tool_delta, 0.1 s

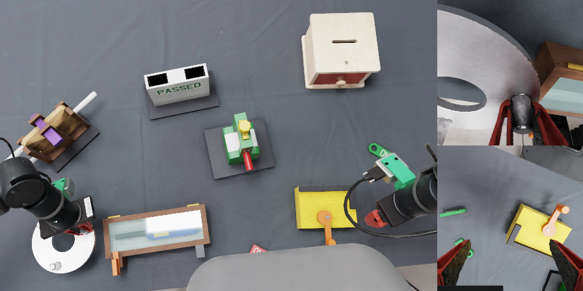R 333 734 38, 1 100 -8, -90 -3 -43, 98. L -286 833 -2, 17 93 -32, 92 -3 38, 14. Camera 921, 0 98 22, 100 0 0

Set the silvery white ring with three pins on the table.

R502500501 L501463538503502497486
